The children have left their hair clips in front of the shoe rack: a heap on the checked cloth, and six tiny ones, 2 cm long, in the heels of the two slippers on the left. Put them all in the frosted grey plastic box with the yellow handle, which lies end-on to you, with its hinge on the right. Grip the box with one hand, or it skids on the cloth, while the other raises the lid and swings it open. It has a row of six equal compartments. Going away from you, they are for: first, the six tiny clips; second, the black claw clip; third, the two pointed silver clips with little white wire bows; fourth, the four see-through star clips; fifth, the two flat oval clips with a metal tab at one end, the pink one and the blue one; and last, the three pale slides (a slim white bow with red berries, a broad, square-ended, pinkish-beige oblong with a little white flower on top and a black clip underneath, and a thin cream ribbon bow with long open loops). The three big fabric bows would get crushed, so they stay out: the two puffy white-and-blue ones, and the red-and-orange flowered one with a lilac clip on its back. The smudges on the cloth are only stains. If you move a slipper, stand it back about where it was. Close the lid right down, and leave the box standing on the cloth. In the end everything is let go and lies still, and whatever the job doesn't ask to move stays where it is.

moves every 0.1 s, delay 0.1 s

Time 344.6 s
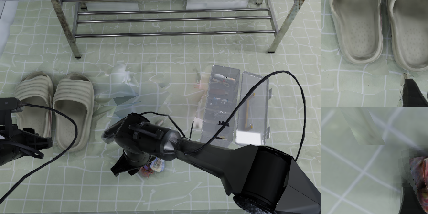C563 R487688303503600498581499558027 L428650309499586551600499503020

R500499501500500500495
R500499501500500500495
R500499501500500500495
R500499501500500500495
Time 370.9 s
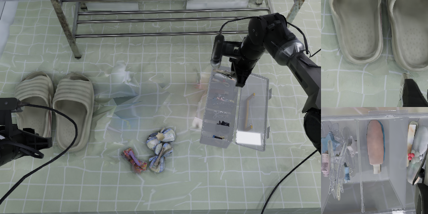C563 R554675366496599514522487597002 L428650309499586551600499503020

R501511499497499499500
R502505498
R502502498
R502502498499499499514
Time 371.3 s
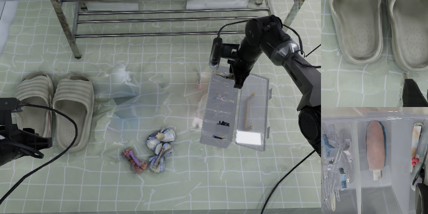C563 R554678367497599512522489597001 L428650309499586551600499503020

R502502498499499499507
R501502498
R501502498
R501502498
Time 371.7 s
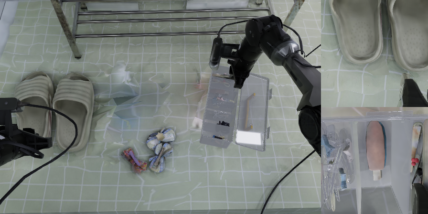C563 R554678367497599512522489597008 L428650309499586551600499503020

R501502498
R501502498
R501488496501500500500
R502475495503500501500
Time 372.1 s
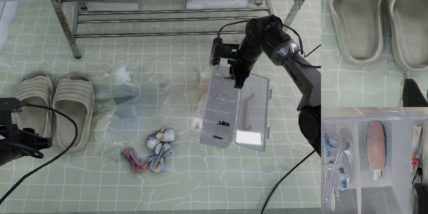C563 R554678367497599512521489597008 L428650309499586551600499503020

R507472489501507505506
R511472485500513508506
R513479482498519511510
R512486481496521513508
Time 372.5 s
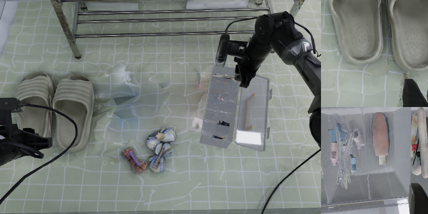C563 R557672363494599511528491595014 L428650309499586551600499503020

R510488482496522513511
R509489483497522513507
R508488484497523513510
R508488485498523513507
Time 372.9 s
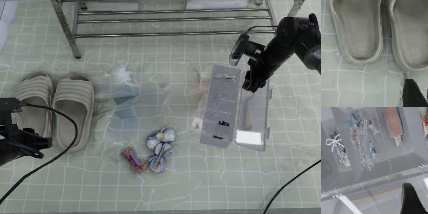C563 R561670355484599505550503587027 L428650309499586551600499503020

R507487486498523513510
R507488486498523512507
R506489487497523513509
R505490487497523513506
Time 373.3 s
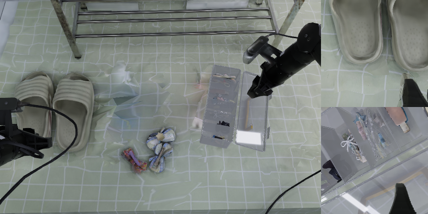C563 R565667349474596505568515572039 L428650309499586551600499503020

R504492489497522514508
R503493489497522514505
R502494491497522515505
R502495493497521515500
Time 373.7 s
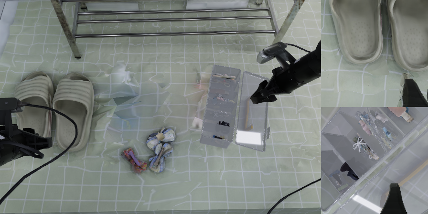C563 R567667343462592505579530553048 L428650309499586551600499503020

R502495495497521515500
R502496496498521515500
R502496498498521515500
R503496500498522515500
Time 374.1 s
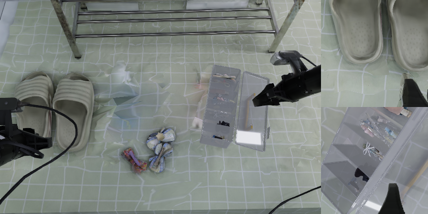C563 R567667340449586509583546533050 L428650309499586551600499503020

R505496502499522515505
R506496503499522515505
R508496504499521514500
R509496505500521513500
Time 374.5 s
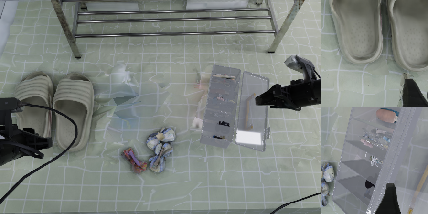C563 R569667339439577519579560511054 L428650309499586551600499503020

R511497506500521513500
R513499506500522513500
R515503507500522512500
R516507507500522511500
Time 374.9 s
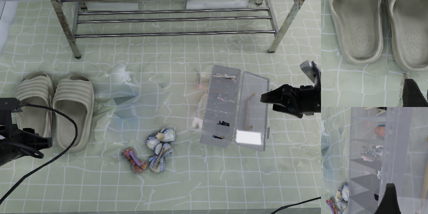C563 R572668340434568531570571492054 L428650309499586551600499503020

R512505506501516507500
R507508504501509503500
R503511503501505501500
R502513502
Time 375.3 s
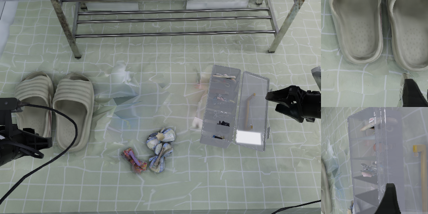C563 R575670341434563542562577482054 L428650309499586551600499503020

R502513501
R502512501
R502511501
R502511501
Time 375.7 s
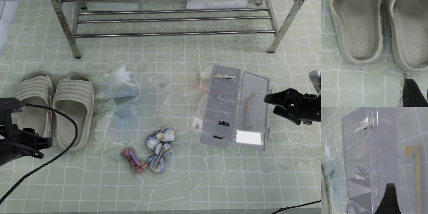C563 R575673341434562542561577482054 L428650309499586551600499503020

R502510501
R501507501
R501505501
R501503501
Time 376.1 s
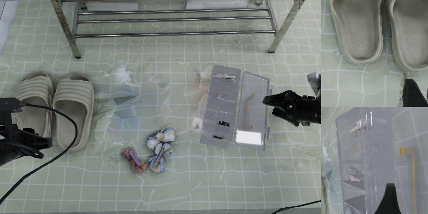C563 R575675341434562543561577482054 L428650309499586551600499503020

R501503500
R501502500
R501502500
R501502500
hold
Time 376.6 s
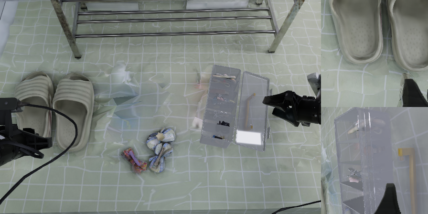C563 R575676341435563543561577481054 L428650309499586551600499503020

hold
hold
hold
R494505501
R488509503
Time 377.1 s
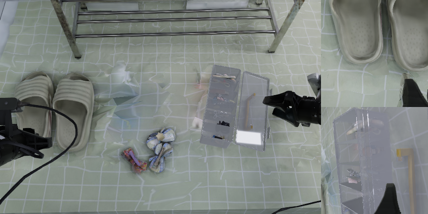C563 R576676341435563544561577481054 L428650309499586551600499503020

R480508504
R473504505
R479498504
R487494503
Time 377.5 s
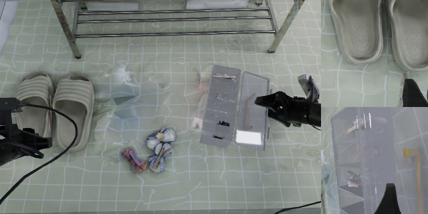C563 R570679342436563544561576480054 L428650309499586551600499503020

R496484501
R502475501
R502467501
R501463502
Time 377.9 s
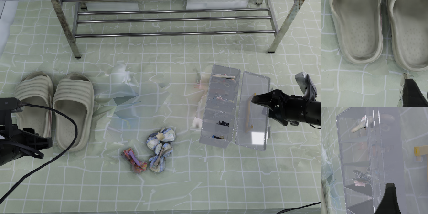C563 R569676342436564543561576478054 L428650309499586551600499503020

R497461502
R494460502
R489461502
R485461503
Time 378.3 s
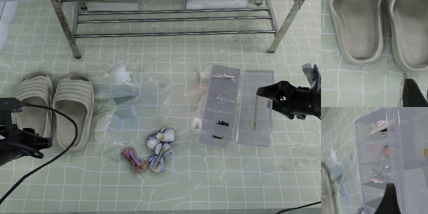C563 R569666343437564544561576478054 L428650309499586551600499503020

R478463503
R474465504
R471469504
R470472506
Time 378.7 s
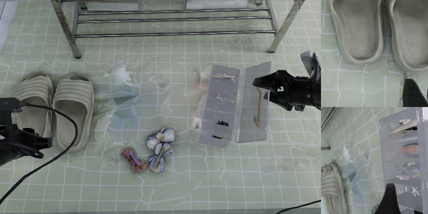C563 R563657345436563543561576479054 L428650309499586551600499503020

R468478507
R467482508501500499500
R465489509500501497500
R464494510498501495500
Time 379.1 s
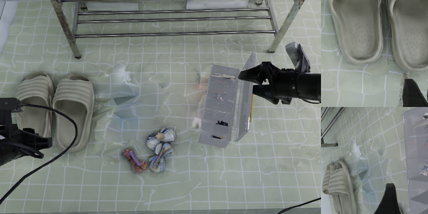C563 R552653346436564542561576478054 L428650309499586551600499503020

R464502511497501493500
R466510511496501492500
R471517511497501492500
R477518509497501493500
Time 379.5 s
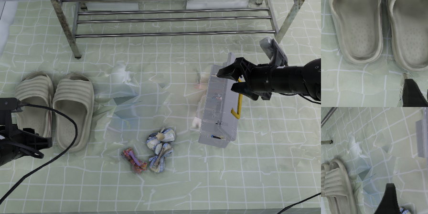C563 R540655348440570538567570475054 L428650309499586551600499503020

R482516509498501494500
R488513508499501496500
R491510507
R494507506
